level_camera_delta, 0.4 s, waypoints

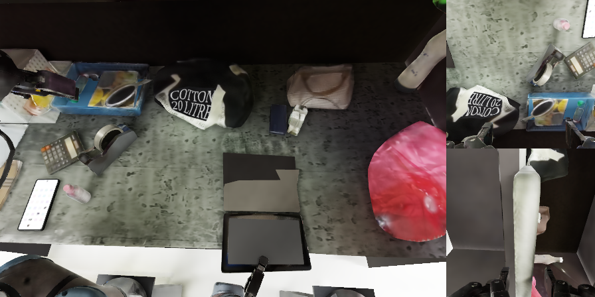R 102 762 44, 49 3 87, 0 -100 3, 45. L -327 345 309, 3 88 48, -100 -1 7, 87. Camera 774, -1 88 48, 100 2 0

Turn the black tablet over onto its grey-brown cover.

R504485504498500500455
